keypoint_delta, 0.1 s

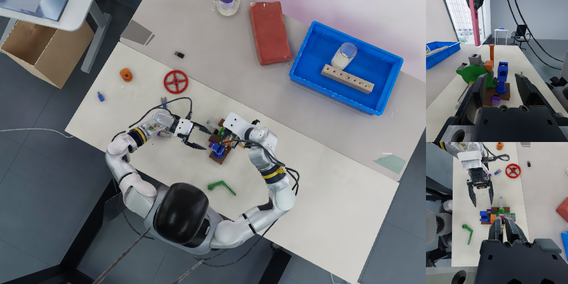R 61 1245 256, -49 81 32, 53 -1 85, 6. L -21 1342 240, 91 13 -40, -40 0 -92, 49. Camera 1468, 0 98 17, 100 0 0

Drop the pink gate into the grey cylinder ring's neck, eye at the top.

R496505508513507502508507492 L500500500498500496502500504
